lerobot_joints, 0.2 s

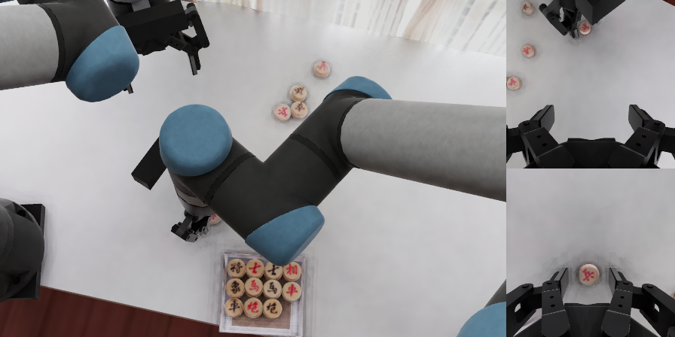R joints -193 -71 123 -142 -90 -10, 126 94 24, 1 0 -100, 94 -35 1, 48. L joints -150 -99 135 -121 -109 105, 270 194 128, -29 -17 -94, -51 86 0, 84. Camera -117 -23 958, 32 7 -94, 22 -98 0
{"right_j1.pos": -193.4, "right_j2.pos": -70.9, "right_j3.pos": 123.1, "right_j4.pos": -142.2, "right_j5.pos": -90.4, "right_j6.pos": -9.6, "right_grip.pos": 57, "left_j1.pos": -149.6, "left_j2.pos": -99.2, "left_j3.pos": 135.1, "left_j4.pos": -120.6, "left_j5.pos": -109.0, "left_j6.pos": 105.3, "left_grip.pos": 99}

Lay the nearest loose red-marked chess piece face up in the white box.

{"right_j1.pos": -193.6, "right_j2.pos": -70.8, "right_j3.pos": 123.6, "right_j4.pos": -142.8, "right_j5.pos": -89.9, "right_j6.pos": -9.9, "right_grip.pos": 9, "left_j1.pos": -149.6, "left_j2.pos": -99.2, "left_j3.pos": 135.1, "left_j4.pos": -120.6, "left_j5.pos": -109.1, "left_j6.pos": 105.3, "left_grip.pos": 99}
